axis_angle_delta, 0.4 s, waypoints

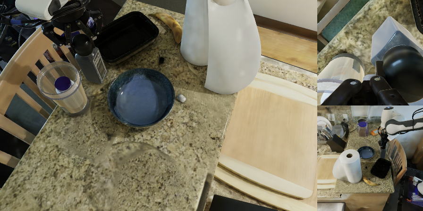R 498 -141 157, 0 0 -100, 44 90 0, 46. Camera 916 -320 641, -29 33 -90, 75 66 0

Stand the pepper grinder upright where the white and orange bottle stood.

position: 0.4 -0.1 -0.3; rotation: 0.41 0.79 0.46 0.1; gripper: 7.0
